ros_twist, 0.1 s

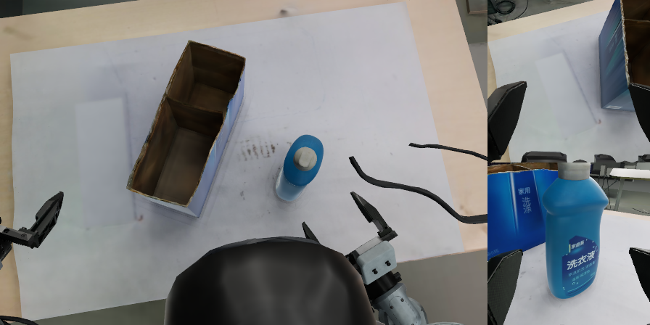R 165 -119 134, 90 41 -10, 42 -91 0, 82. L 223 279 261, 75 -32 -57, -37 -93 4, 82. Camera 107 21 798, 22 -2 -97, -11 -99 0

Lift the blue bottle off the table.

right_twist: {linear: {x: 0.062, y: 0.025, z: -0.010}, angular: {x: 0.00, y: 0.00, z: 0.00}}
right_gripper: {position: 0.082}
left_twist: {linear: {x: 0.000, y: 0.000, z: 0.000}, angular: {x: 0.00, y: 0.00, z: 0.00}}
left_gripper: {position: 0.082}
